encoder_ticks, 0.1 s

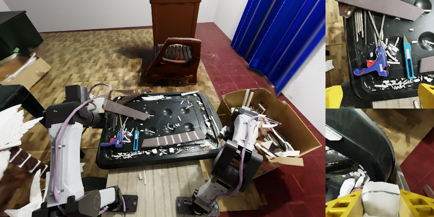R joints -31 100 84 -74 0 19, 271 -358 70, 0 0 -100, -76 -65 0, 36. L joints 14 77 98 -83 7 11, 276 243 253, 49 0 -87, 2 -100 1, 79. Camera -58 -45 754, 64 3 -77, 3 -100 -2
1700,3182,2998,1208,2049,2260,36,2203,2922,3166,1105,2123,2173,79

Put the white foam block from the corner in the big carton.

1699,3185,3012,1192,2051,2259,31,2203,2922,3166,1105,2123,2173,80
